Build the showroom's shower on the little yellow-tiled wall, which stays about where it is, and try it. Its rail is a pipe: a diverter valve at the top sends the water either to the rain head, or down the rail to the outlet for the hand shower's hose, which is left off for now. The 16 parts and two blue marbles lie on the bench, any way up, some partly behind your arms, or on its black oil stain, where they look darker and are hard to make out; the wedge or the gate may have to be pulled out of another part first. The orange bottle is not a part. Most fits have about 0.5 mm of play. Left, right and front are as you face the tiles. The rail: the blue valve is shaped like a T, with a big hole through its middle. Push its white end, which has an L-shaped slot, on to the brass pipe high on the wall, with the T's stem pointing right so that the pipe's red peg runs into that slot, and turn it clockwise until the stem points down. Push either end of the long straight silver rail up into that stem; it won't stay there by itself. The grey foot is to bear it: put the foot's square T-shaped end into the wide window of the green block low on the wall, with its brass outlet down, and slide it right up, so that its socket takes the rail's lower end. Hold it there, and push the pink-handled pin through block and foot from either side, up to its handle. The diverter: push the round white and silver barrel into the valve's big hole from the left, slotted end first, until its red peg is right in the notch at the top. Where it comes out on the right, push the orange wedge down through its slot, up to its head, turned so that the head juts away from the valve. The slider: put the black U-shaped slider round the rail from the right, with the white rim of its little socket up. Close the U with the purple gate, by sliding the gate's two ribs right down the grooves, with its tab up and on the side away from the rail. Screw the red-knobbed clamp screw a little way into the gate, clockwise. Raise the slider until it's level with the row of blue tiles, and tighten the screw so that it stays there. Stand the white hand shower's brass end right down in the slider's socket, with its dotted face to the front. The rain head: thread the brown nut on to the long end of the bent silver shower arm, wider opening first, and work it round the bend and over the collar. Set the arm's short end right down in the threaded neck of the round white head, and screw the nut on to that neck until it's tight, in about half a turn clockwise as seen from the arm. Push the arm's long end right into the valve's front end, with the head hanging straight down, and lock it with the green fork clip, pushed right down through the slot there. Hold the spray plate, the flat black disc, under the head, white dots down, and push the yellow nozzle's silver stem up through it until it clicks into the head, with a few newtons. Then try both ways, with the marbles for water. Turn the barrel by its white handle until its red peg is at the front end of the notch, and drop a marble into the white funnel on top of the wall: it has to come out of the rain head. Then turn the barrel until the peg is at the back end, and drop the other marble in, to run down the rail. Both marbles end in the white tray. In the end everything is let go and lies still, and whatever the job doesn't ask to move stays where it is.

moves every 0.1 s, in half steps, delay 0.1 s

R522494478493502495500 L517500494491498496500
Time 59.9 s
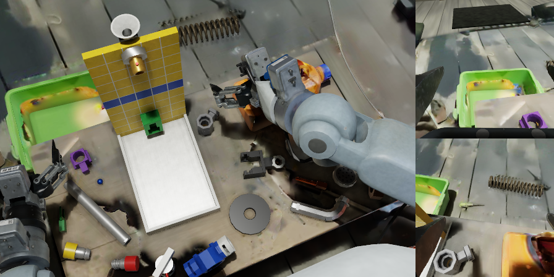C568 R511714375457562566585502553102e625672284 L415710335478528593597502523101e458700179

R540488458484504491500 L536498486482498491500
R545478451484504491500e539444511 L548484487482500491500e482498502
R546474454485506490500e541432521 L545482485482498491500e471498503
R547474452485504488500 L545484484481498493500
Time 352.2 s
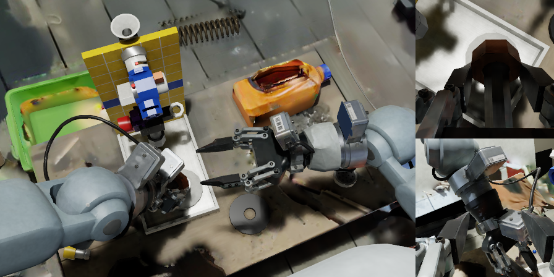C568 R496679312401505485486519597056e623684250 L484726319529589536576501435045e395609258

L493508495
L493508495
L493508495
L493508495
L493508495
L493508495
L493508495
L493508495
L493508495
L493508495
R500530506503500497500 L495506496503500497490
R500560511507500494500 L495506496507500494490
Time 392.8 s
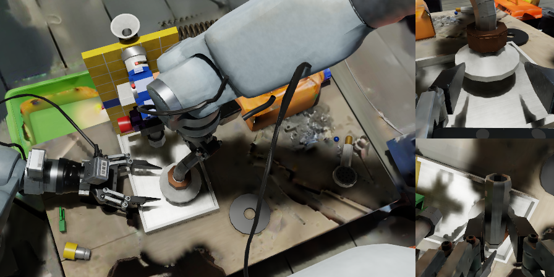C568 R495717330499600501565501424022e557575326 L477732322596527500500501400062e402664246

L492502503
L497502503
hold
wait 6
R513480501500484500490 L484500476506508511500
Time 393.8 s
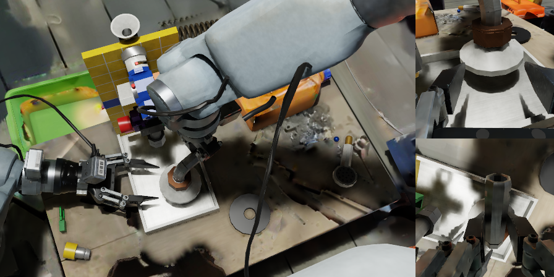C568 R495716330499600501565501424022e557574325 L475732322596527502501501400062e401664245

R525462503501470498490 L467502453513518522500
R523456503503466497490 L458500443516522526468
R514458497503464499490 L465500443516522526468
R504460491503464499490e525478486 L463502440516522526477
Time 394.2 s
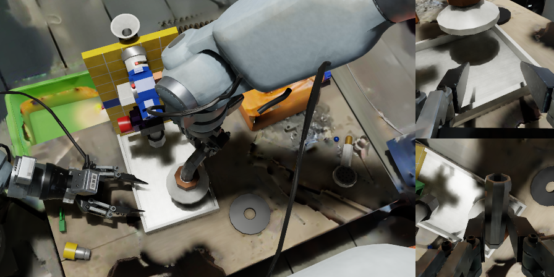C568 R498709329499600501580501440022e560569322 L468734314590542494490508401045e396658241

R497460490504464500490e523486490 L459502441516522526493
R491476490501478503490 L480498464509514514500
R489476489500480500490 L479496466510514513500
R487472489500470500490 L463504453513520520500
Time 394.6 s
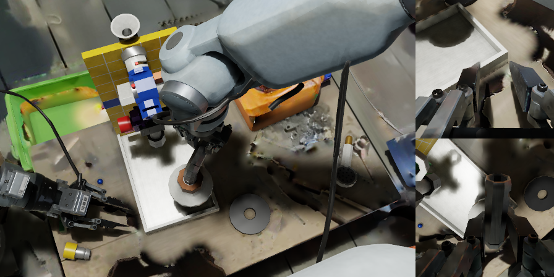C568 R497703327499600502591502458022e563565319 L461735304582556488476514404030e390651235

R486478492502478501490e510498497 L468500466509512514500
R488478493502478501490e510502502 L471494471512512513500
R482474486500470500490 L456500459515518521500
R485480490500480500490 L466496471511512515500
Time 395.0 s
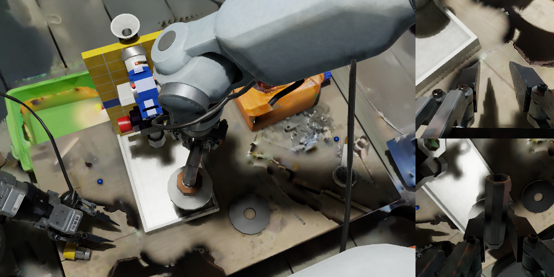C568 R495698325498600502597502476022e565564318 L453736297572568485464518408030e387646229

R483478493502478501490 L471496476512514513500
R479472494503468499490 L454502469515518521500
R469468492503462499490e494500500 L441500470518518524500
R467470496500462500490e494504504 L449498476520520525500
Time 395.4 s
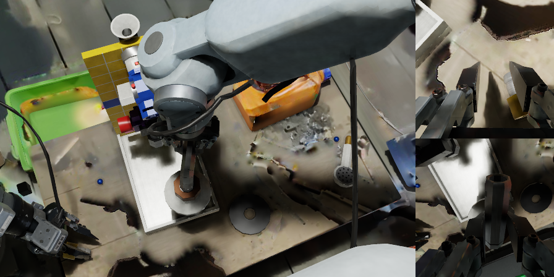C568 R491693323499600502600502497022e563562316 L443737291559579485452520415030e384641222

R465472497500464500490 L457496485521520523500
R466474504503466499490 L462496492522520522500
R466474504502468501490 L470498499523520522500
R470474505502470501490 L480500503523520522500
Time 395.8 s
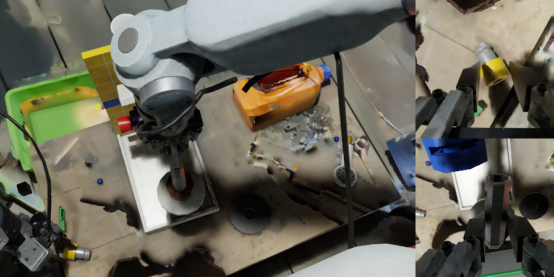C568 R485687321499600501597501524022e561562316 L432738289542591491437522426030e382637214

R479482504502480501490 L491500505522520522500
R483488504502488501490 L496504505522518522500
R492494503502494501490 L501502507522518522500
R496496505 L504502506522520522500
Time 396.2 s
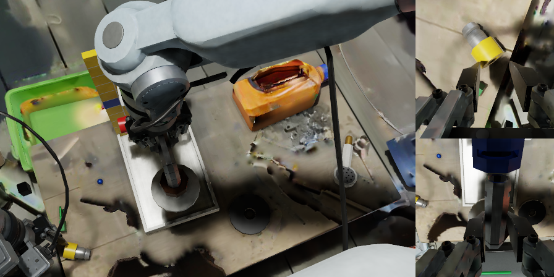C568 R482684322498600501593501537022e560561316 L428739291524597503424521439030e381636210

R499500504 L509500510522520520500
L509500506522520520500
L507500505522520520500
L509500504522520520500
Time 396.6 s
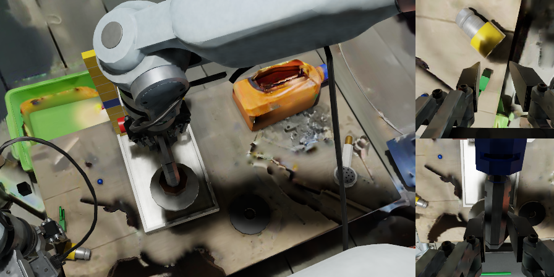C568 R482684322498600502593501537022e560561316 L427739294509598517413517453030e381635206

L509498504522520520500
L510496502521520517500
L508494501521520517500
L506494500522520520500
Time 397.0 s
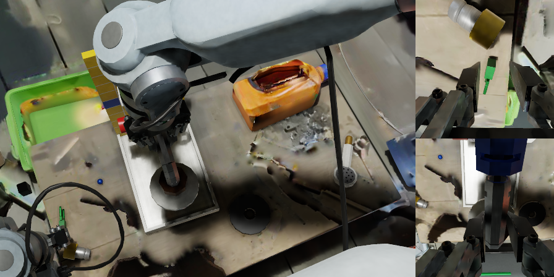C568 R482684322498600502593501537022e560561316 L427738297498594534406509468030e382635202

L508494497519518516500
L509494495516518513500
L505494498512512509500
L507498494507508505500
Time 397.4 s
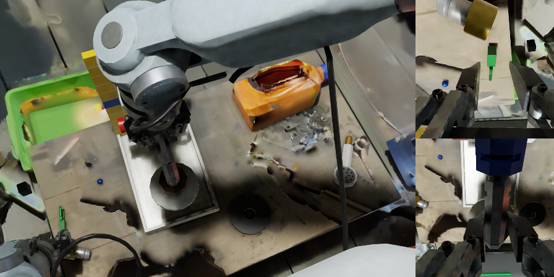C568 R482684322498600502593501537022e560561316 L427736299492587548402501481030e382634198

L503498497503504503500
L502500494
hold
L504500500
